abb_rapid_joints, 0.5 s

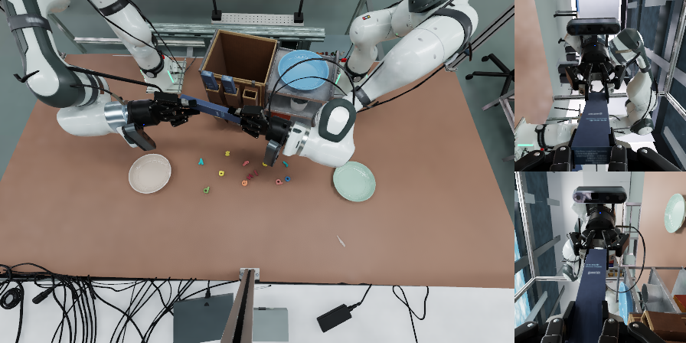R joints -44 5 56 -123 87 94 -37, 472 -163 431, -17 98 -1, 0 -1 -100, 33. L joints 16 44 -61 -94 -66 120 29, 490 -48 424, -34 -94 4, 0 4 100, 33. Camera 837 26 930, -32 0 -95, -2 100 1
T_ROB_R: MoveAbsJ [-44.3,5.5,55.5,-123.2,86.6,93.9,-37.3], vmax, fine, tool0;
T_ROB_R: g_MoveTo 32.8;
T_ROB_L: MoveAbsJ [16.1,43.7,-60.8,-94.0,-66.3,120.0,29.0], vmax, fine, tool0;
T_ROB_L: g_MoveTo 33.2;

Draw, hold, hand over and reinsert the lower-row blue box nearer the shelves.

T_ROB_R: g_MoveTo 56.1;
T_ROB_L: MoveAbsJ [15.9,43.8,-60.8,-93.8,-66.3,120.0,28.9], vmax, fine, tool0;
T_ROB_L: g_MoveTo 33.5;
